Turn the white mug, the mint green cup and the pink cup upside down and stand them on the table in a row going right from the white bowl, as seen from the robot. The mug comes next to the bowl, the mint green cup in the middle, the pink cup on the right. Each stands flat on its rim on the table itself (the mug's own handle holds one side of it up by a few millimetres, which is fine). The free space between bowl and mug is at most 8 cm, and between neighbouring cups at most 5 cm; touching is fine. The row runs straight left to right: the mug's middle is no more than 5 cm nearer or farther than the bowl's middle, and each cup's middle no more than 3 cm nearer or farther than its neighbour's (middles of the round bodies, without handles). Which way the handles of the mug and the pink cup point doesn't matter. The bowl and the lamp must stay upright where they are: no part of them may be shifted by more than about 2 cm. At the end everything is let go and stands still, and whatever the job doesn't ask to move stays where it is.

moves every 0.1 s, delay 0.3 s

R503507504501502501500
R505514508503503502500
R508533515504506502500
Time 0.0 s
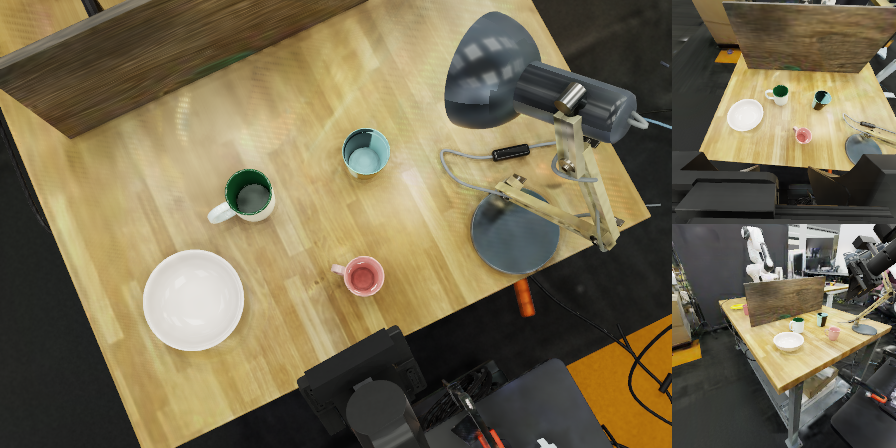C582 R501720243468569565589498546074

R512554519503508502500
R515568523503509502500
R516571528505511503500
R515568531507511504500
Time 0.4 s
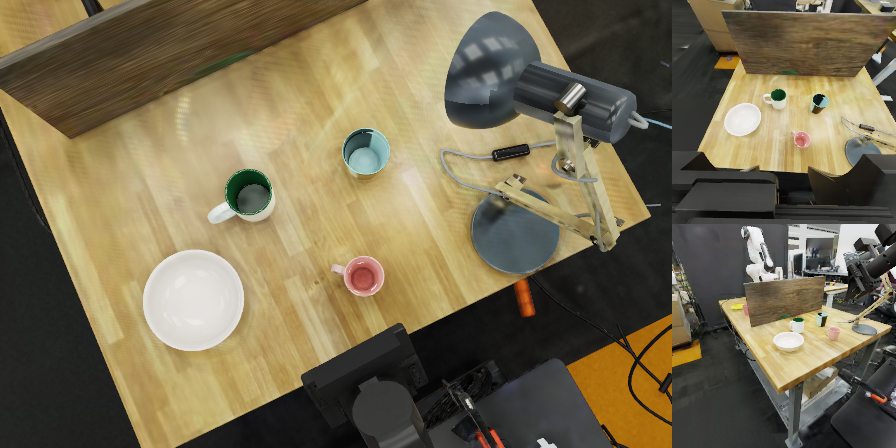C582 R502724245468565568590498544074

R514566532508511504500
R512557528508510504500
R511548524508509504500
R507530520508506503500
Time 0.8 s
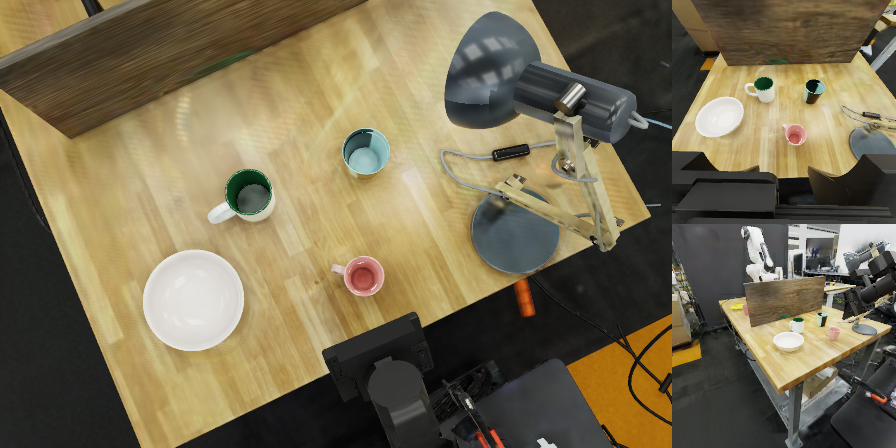C582 R507746251473564572593499536074

R504519516507505503500
R503511510505503502500
R504511504502503501500
R506515497498503500500
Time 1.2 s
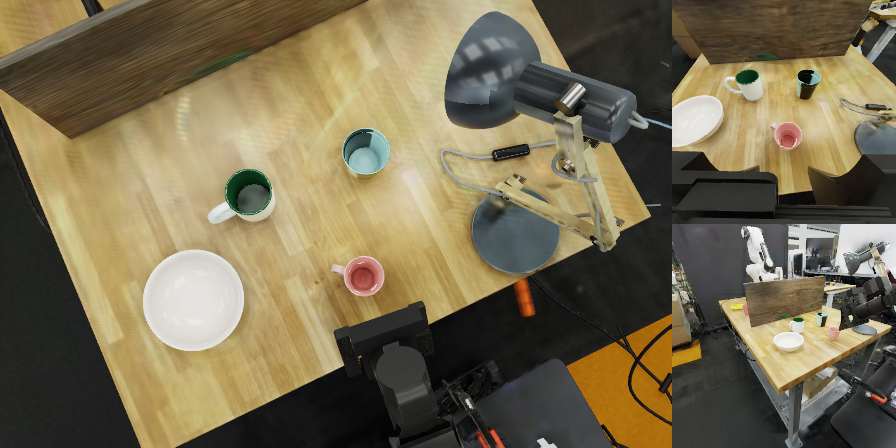C582 R510760257476559577595499530074

R507520493496503499500
R508522491495503498500
R508523491494503498500
R507520491494502498500
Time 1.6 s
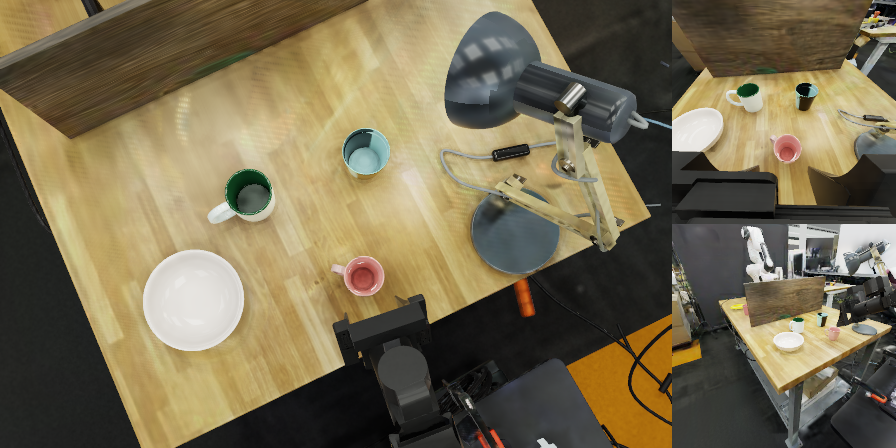C582 R508757261475552581595499530074

R505512495496502499500
R503504497
R501502499
R501502498
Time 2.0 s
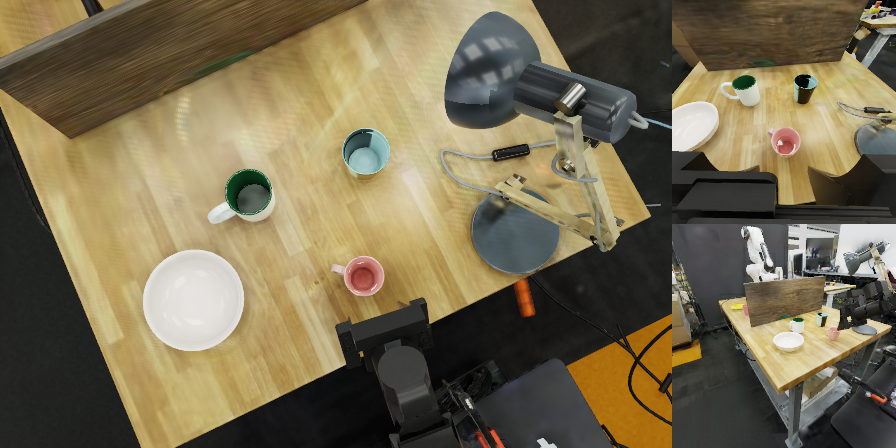C582 R510762259477556580596499528074

R500502498
R500502498
R500502499
R500502498
R500502498
R500501499
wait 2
R501512500
R501522502
R499527510
R496521519504499501500
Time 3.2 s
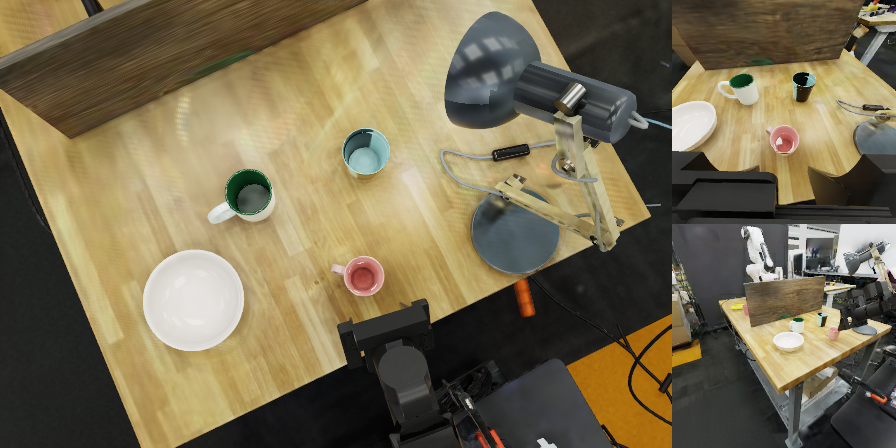C582 R511763259478557579596500527074

R492510528508499503500
R489503532510498504500
R487496535511498504500
R486490538511498504500
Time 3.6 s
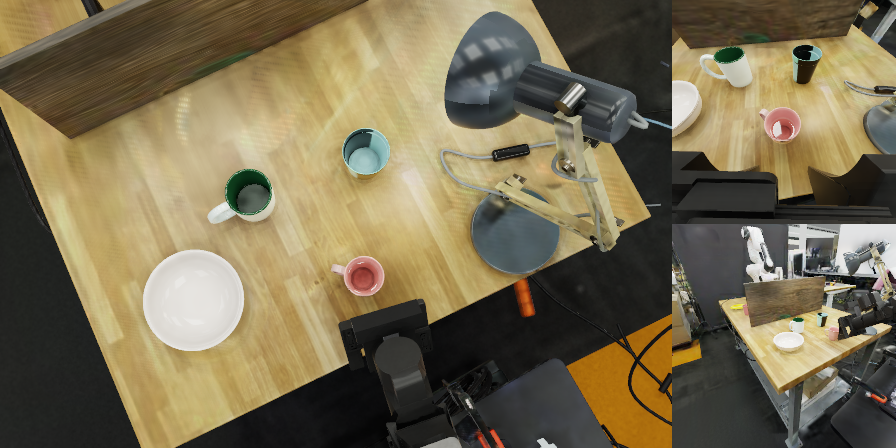C582 R512776257481564574597499526074

R485484542512498504500
R485484542512498504500
R486487539510498503500
R487490536509498503500
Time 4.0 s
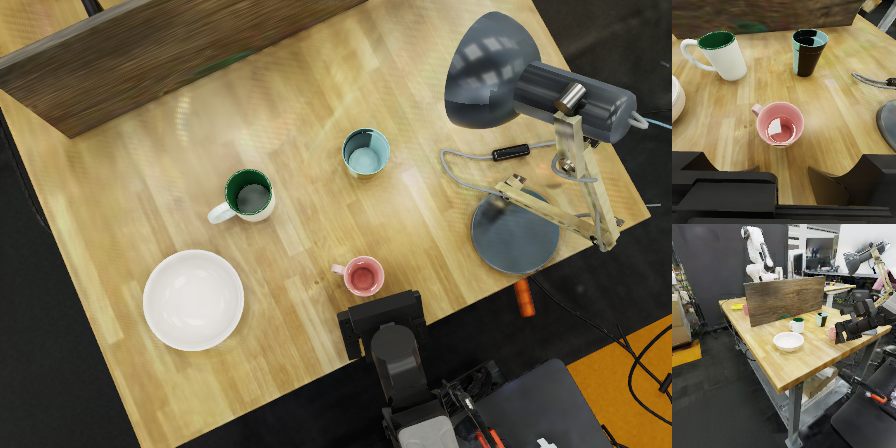C582 R511783261481565574597499526074

R488489531508498503500
R489488527508498503500
R491485523508498503500
R491485520508498503500
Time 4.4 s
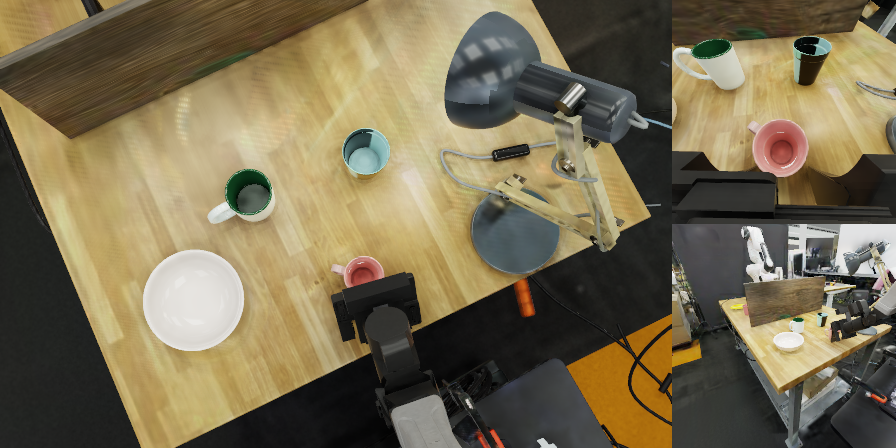C582 R509785268481563575597499526074

R492485518508498503500
R492485518508498503500
R492485517507498502500
R493485517507498502500
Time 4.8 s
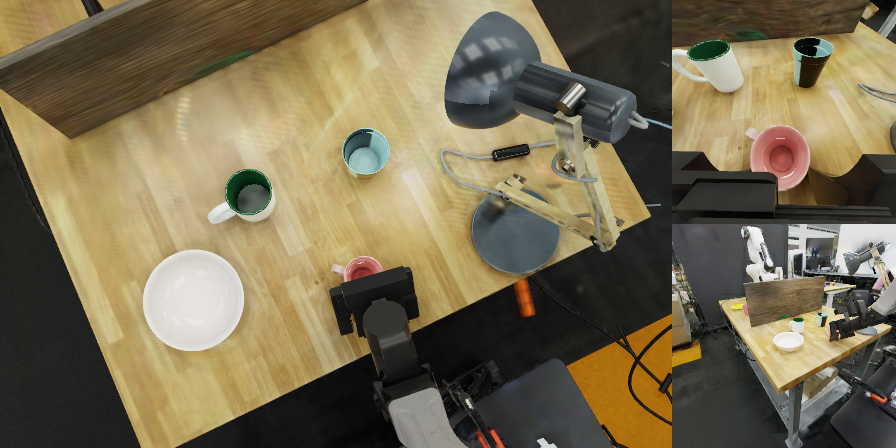C582 R508785270480562576597499526074

R493486515506498502500
R495490511505498502500
R497496504502498501500
hold
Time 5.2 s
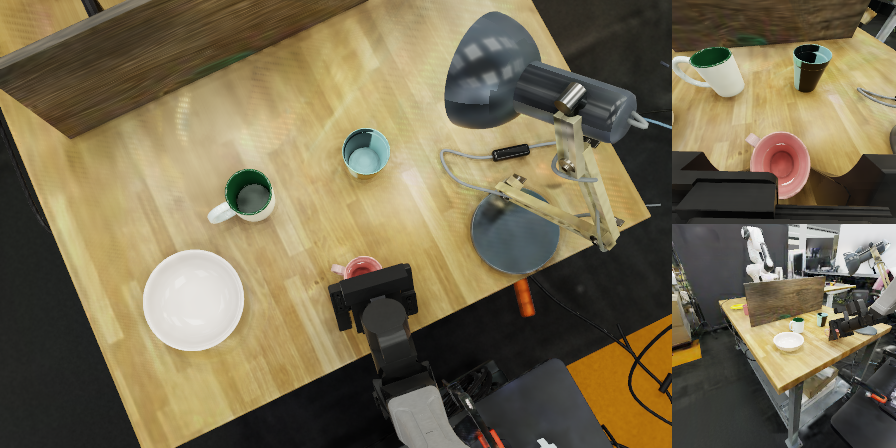C582 R508783272480560578597499526074

R499502498
R499502498
R500501498
hold
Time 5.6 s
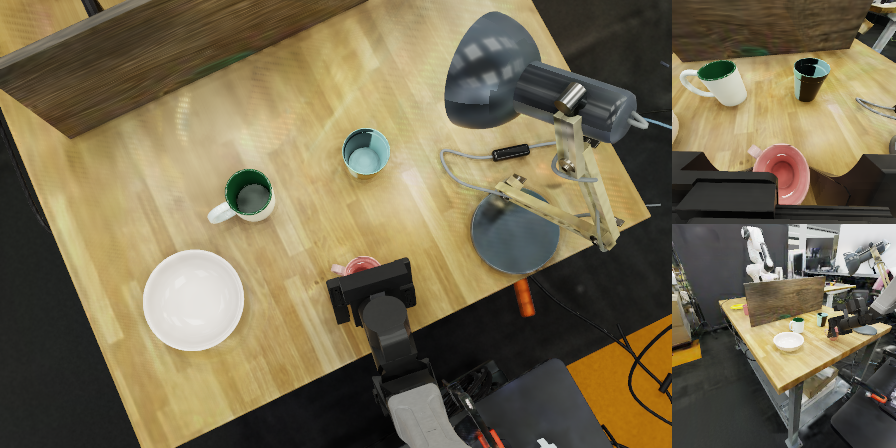C582 R507781274478556580596500527074

hold
hold
hold
hold
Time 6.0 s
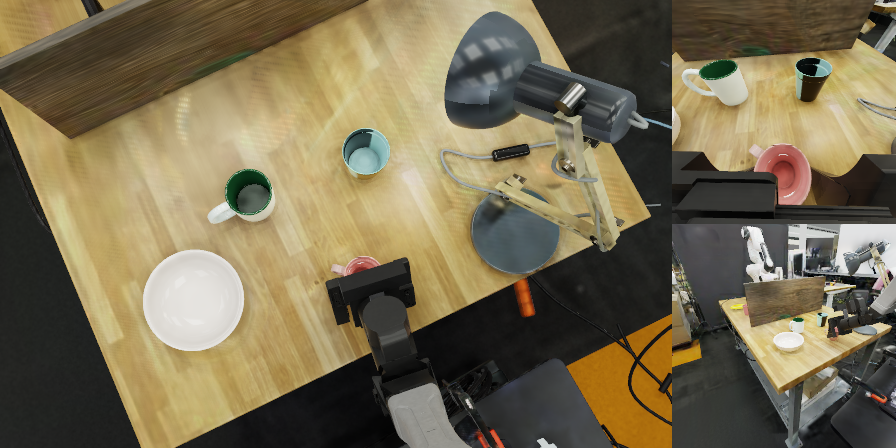C582 R506781274477556579596500527074

hold
R500501499500500499460
R501501499500500499460
R501501499500500500460
R501501499499501500460
R501501499499501500460
R501501499499501500460
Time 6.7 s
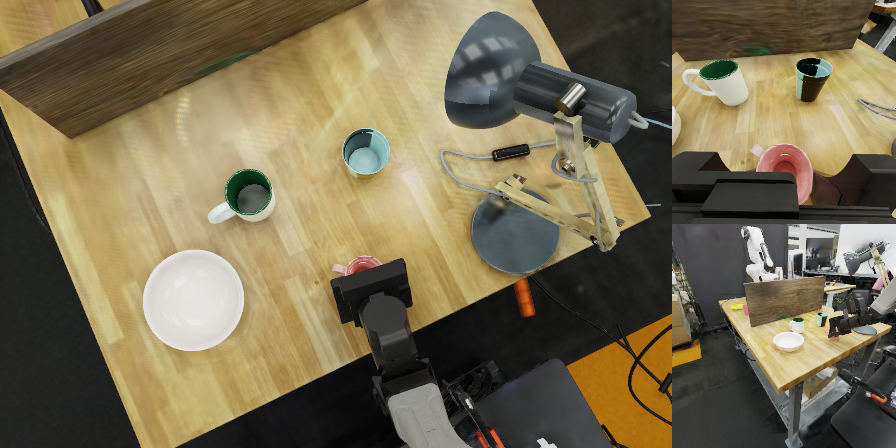C582 R506781274477556579596500528059

R501491500
R501480501499502502490
R501474498493506508490
R500468496487509514490
R499468497479516522490
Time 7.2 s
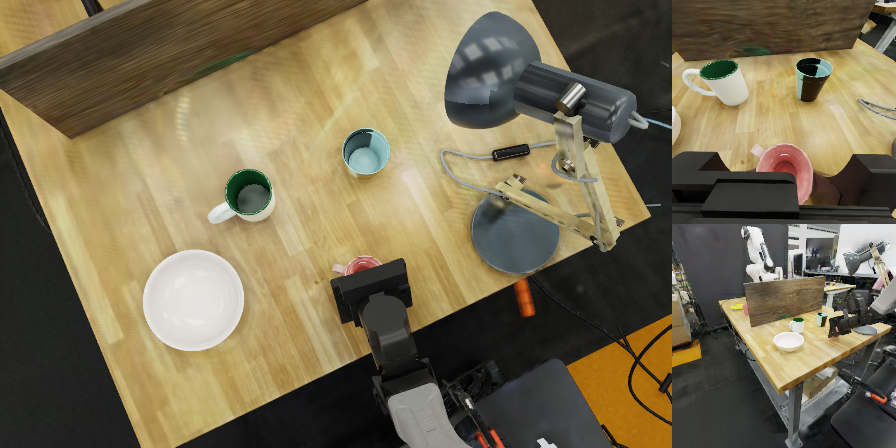C582 R506781274477557579596500528059

R497473496472521527490
R496480491466525530490
R496486484462527532490
R496491480460530531490
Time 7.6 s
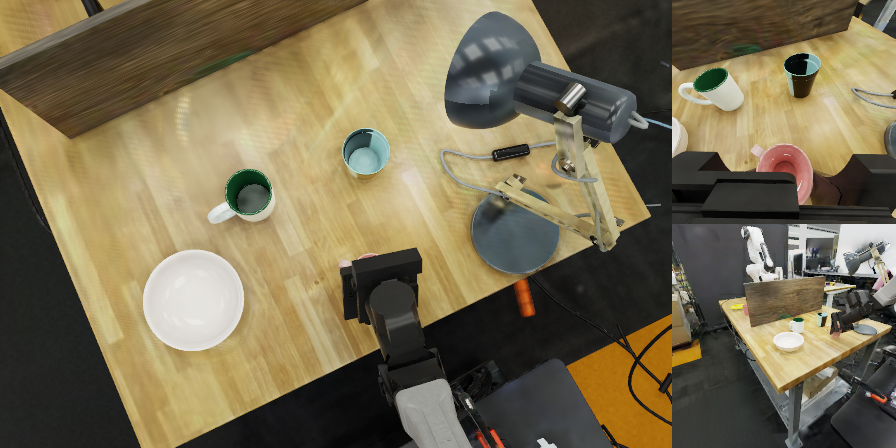C582 R508776275479565573598513517059

R496497479459531531490
R495504478457533529490
R495507478457534529490
R495506480457535527490
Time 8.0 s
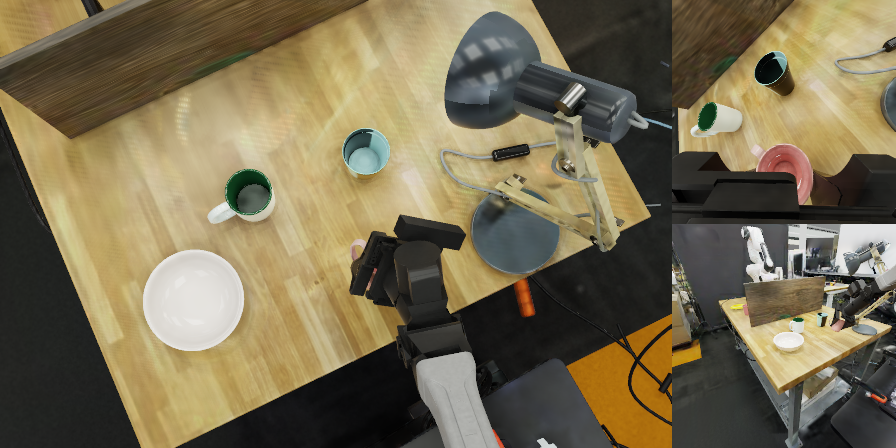C582 R510768276476578558590540482059

R495504483458536526490
R495503487461535523490
R495504488464534521490
R495506489468529517490
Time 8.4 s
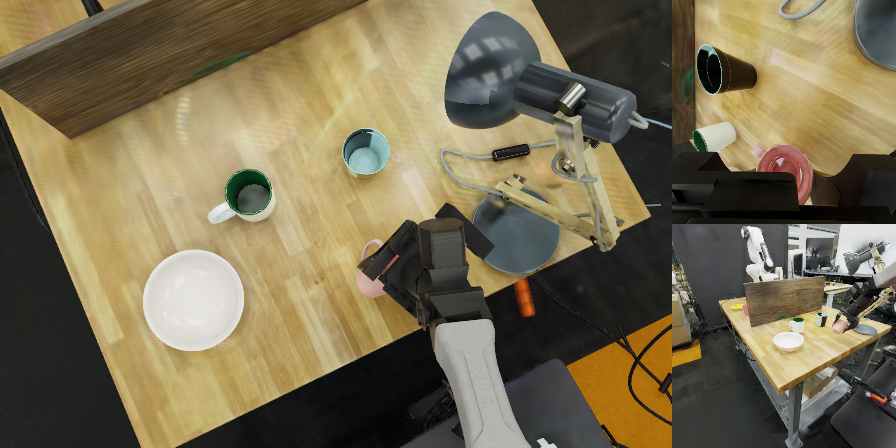C582 R512771273471589534565545439059

R495507492473525514490
R494507494480518510490
R493507495487512508490
R493502497492507506490
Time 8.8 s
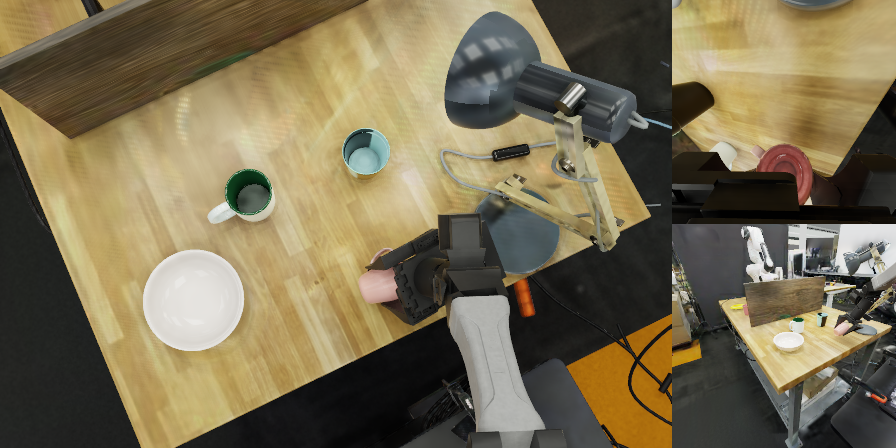C582 R513775270463592515535528411059

R494500500496504504490
R495499500497503503490
R496499501498503503490
R496499501498502503490
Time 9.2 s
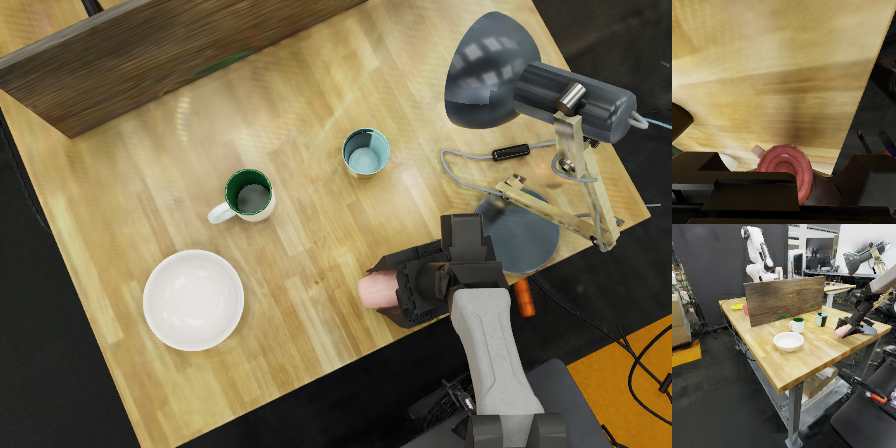C582 R512777268460591507524518405059

R496499501498502503490
R497499501499501503490
R498499501
R499498502
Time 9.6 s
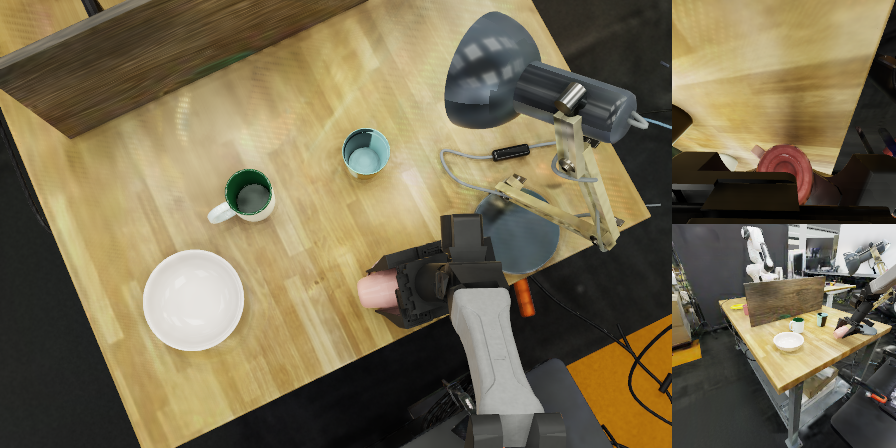C582 R512777268459591507522517404059

R499498502
R500499502
hold
hold
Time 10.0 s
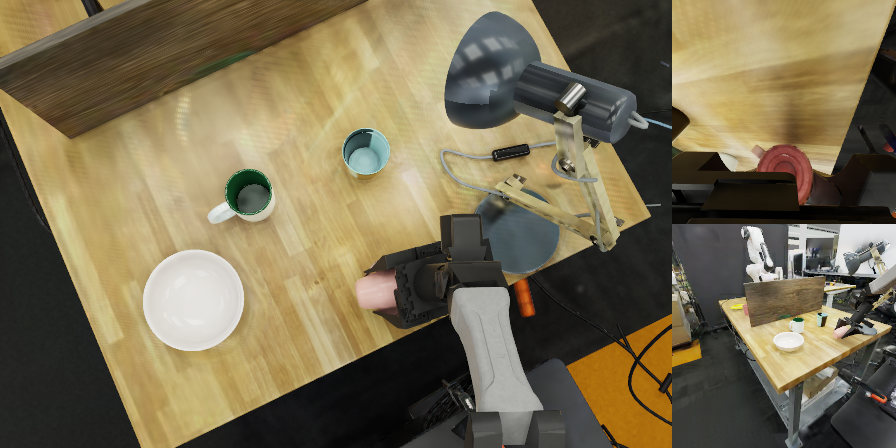C582 R511777268457590506521517404059

hold
R501509498499500499490
R501518496
R501522497
R501523498
R501517500
R501511502502500499490
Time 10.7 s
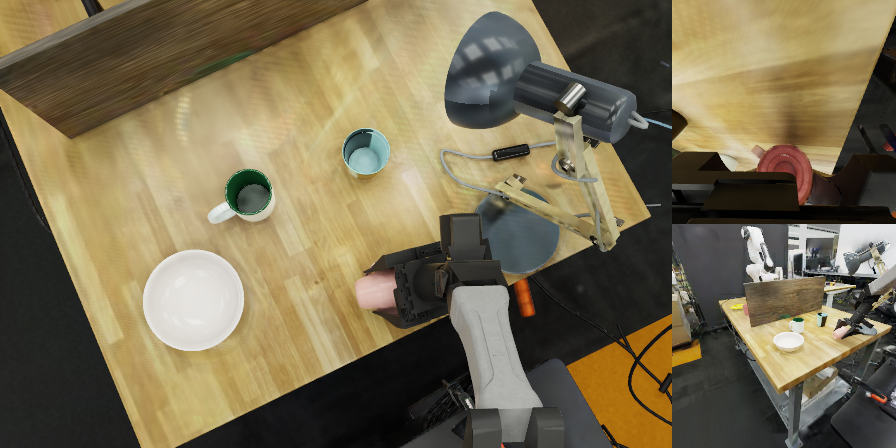C582 R511779268457590505521515403059

R501507502
R501505502
R501505502
R501505501
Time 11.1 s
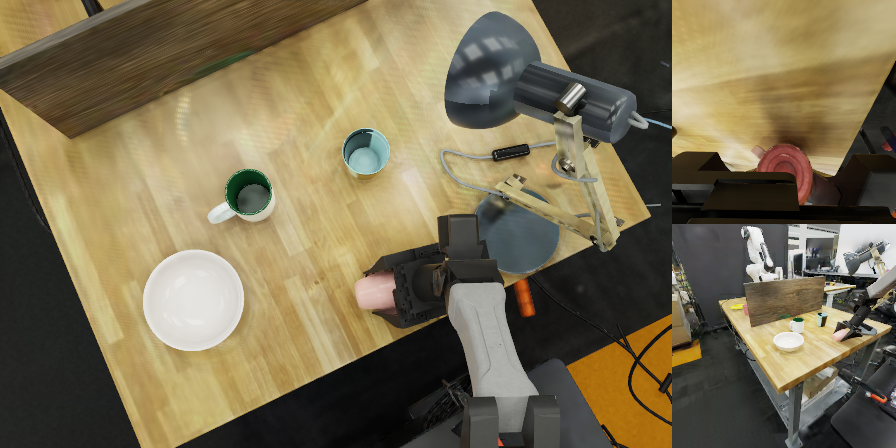C582 R511782268457590504521515403059

R501505500502500499517
R501505498501500499517
R501504497500500499516
R501501499
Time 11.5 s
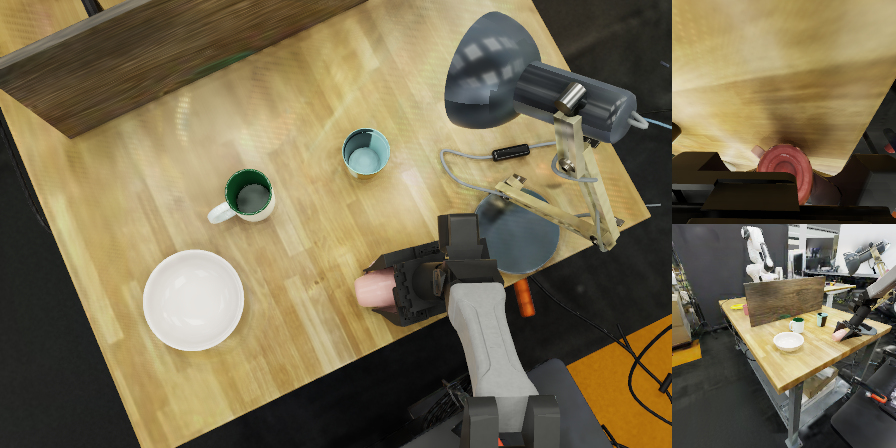C582 R511782269457590506521517404059

hold
hold
hold
hold
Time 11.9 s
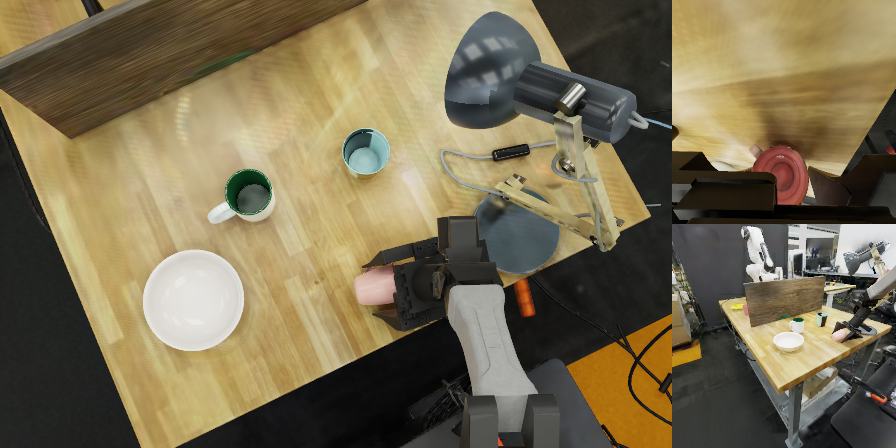C582 R511783268457590507521517404074

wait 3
R505488500
R509477500501500500500
R511465497502498499500
R513454495503496498500
R511451491509481491500
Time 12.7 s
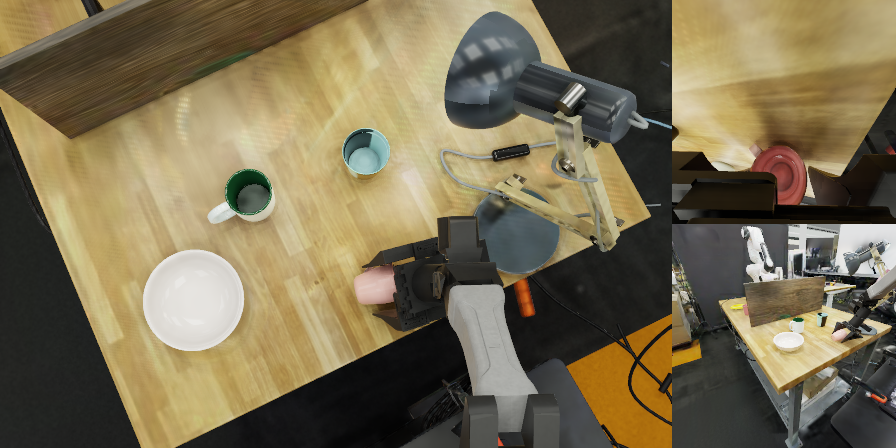C582 R512783268457590506521516404074

R510454488514468485500
R507466485516453479500
R505476480515443476500
R501480479513437475500
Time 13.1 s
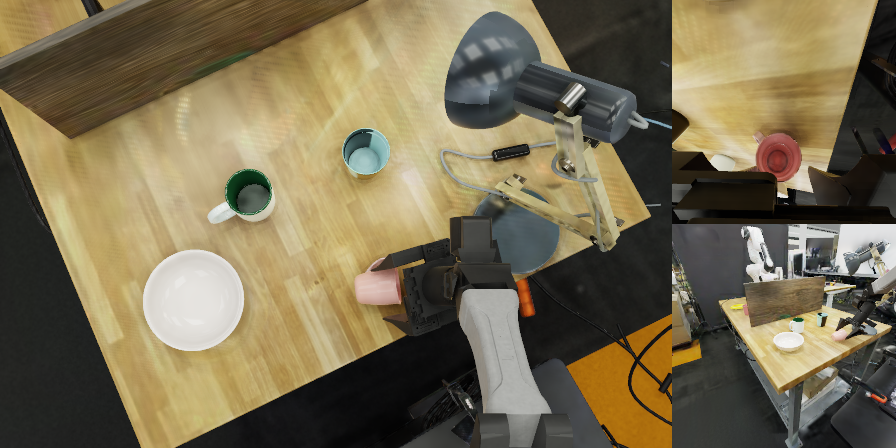C582 R516774267461592506530519407074

R501481480511435474500
R504482484509434475500
R506484487508434475500
R506487489505434474500
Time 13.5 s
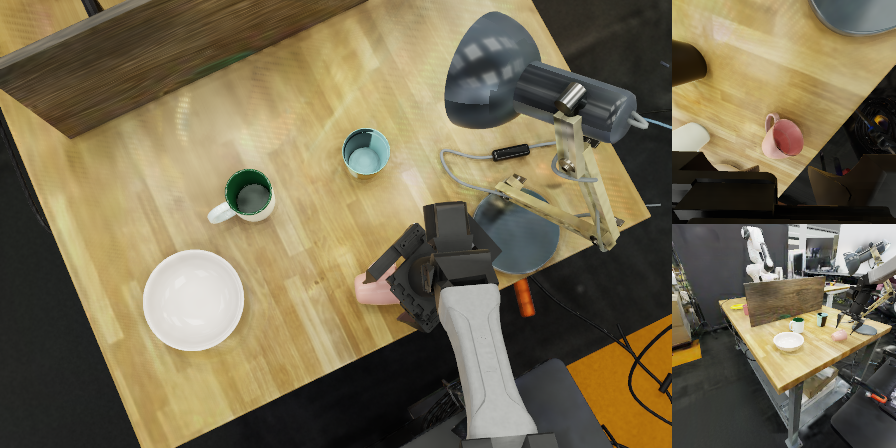C582 R514770264477597505573520435074

R506490491503434473500
R505491491501433473500
R505493492499433472500
R505493496498434471500
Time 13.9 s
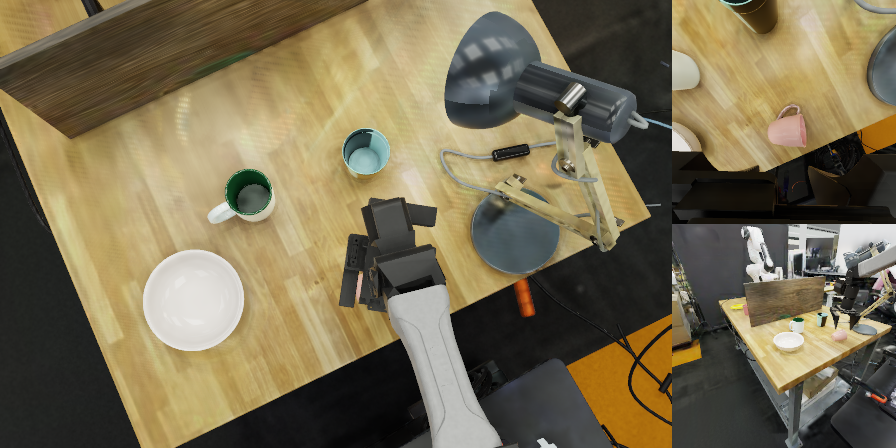C582 R511765261496600507600505493074

R504492500498435470500
R503494502496436469500
R501495503495436468500
R498497508495440469500
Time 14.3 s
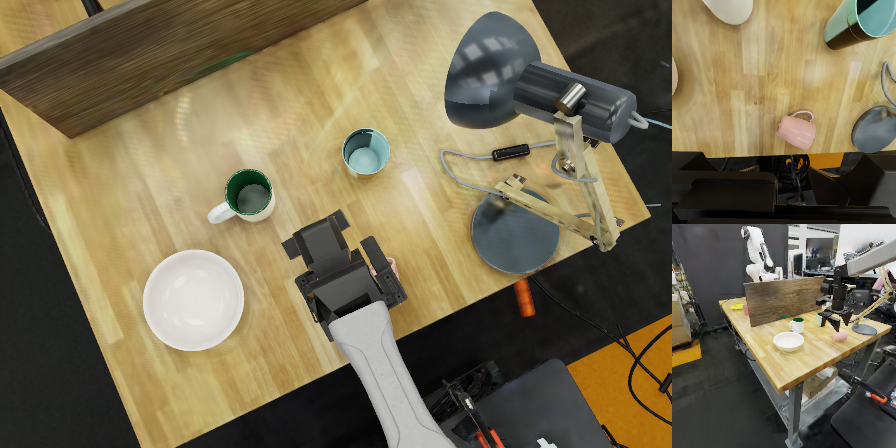C582 R508763259514598514582481554074

R494498512496444471500
R492498514497453475500
R492499514498460478500
R493497514499471485500
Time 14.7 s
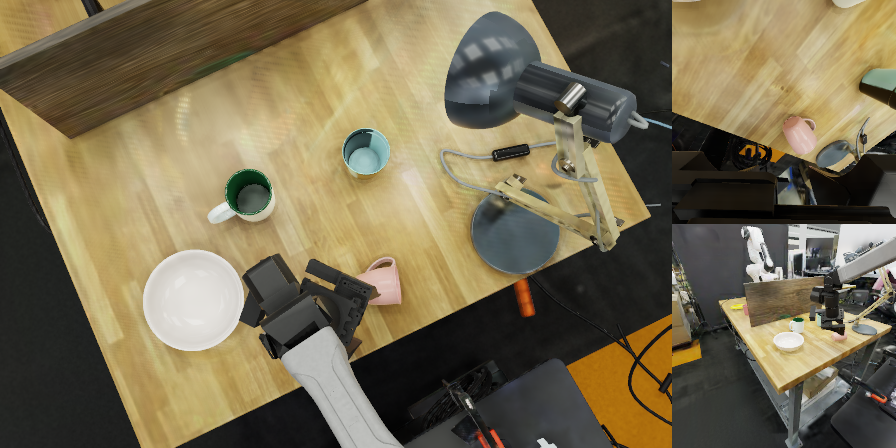C582 R507765256532592522521470593074

R494496514500479490500
R494495512501487494500
R495496509501492497500
R496497505501494498500
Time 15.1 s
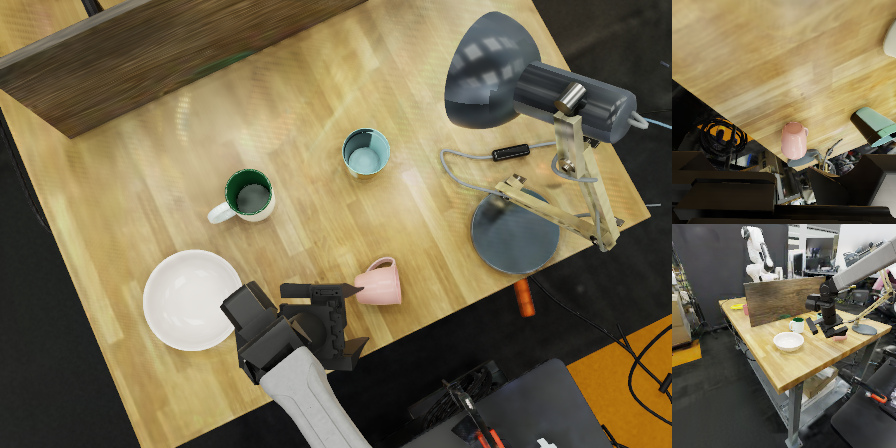C582 R506765258539587530487473595074

R496498503500496498500
R496498502500496499500
R496498502500497499500
R496499501500497499500
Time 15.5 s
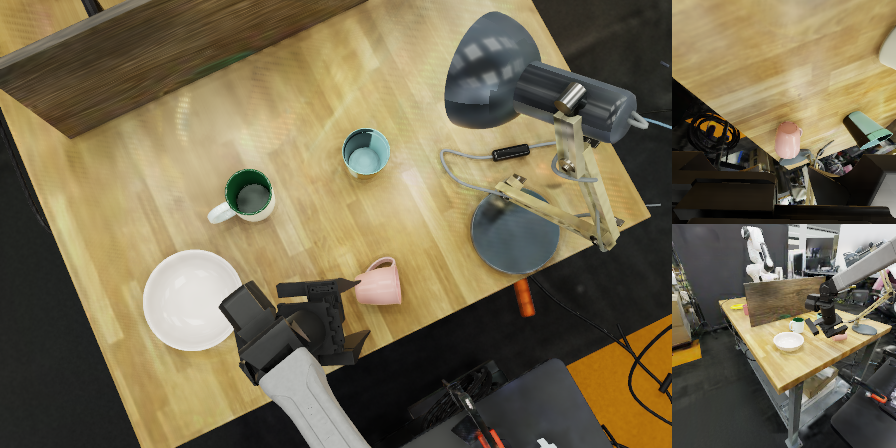C582 R506765260539586533482472594074

R496499501
R497499501
R499499501
hold
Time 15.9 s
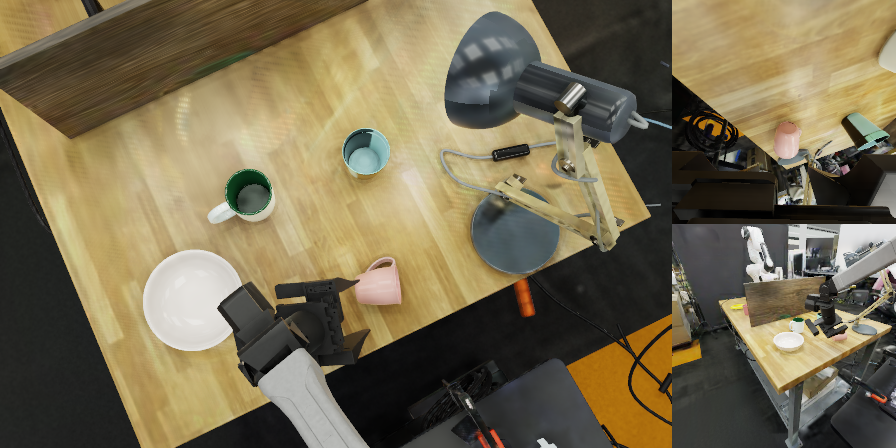C582 R505765260539586533479473594074

hold
R505510505500501500500
R511520509498501499500
R514528512
R518535512497502498500
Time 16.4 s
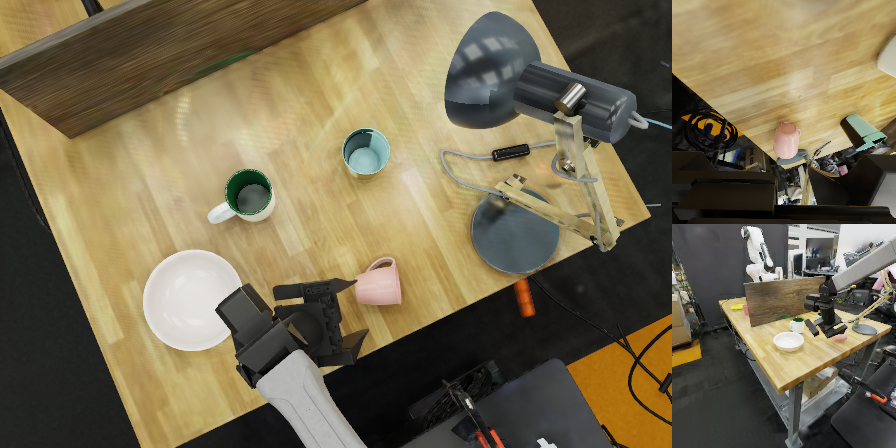C582 R505765260539586534478473594074

R519534509497502498500
R517530507498502498500
R514526506
R512525507
